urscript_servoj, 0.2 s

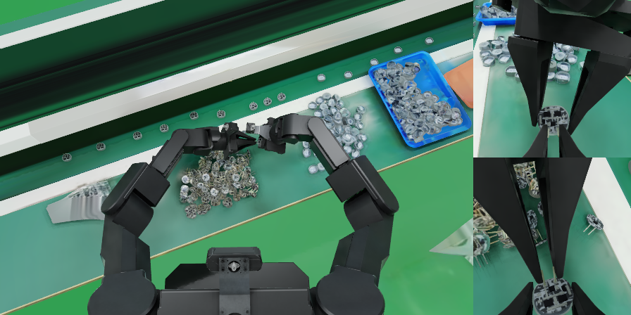R joints -49 24 49 -68 -44 54 61, 504 -88 90, 12 45 -89, 99 -11 8, 28. L joints 46 -13 -53 52 31 -55 0, 502 -57 102, 10 -96 -26, -99 -11 2, 8. Camera 27 -2 1226, 35 0 -94, -2 -100 0
servoj([-0.8525, 0.4181, 0.8630, -1.1923, -0.7630, 0.9401, 1.0563]) # right
rq_move(184) # right
servoj([0.8070, -0.2337, -0.9189, 0.9073, 0.5450, -0.9529, -0.0027]) # left
rq_move(234) # left

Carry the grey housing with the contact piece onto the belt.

rq_move(196) # right
servoj([0.8090, -0.2273, -0.9228, 0.9028, 0.5392, -0.9569, 0.0044]) # left
rq_move(249) # left
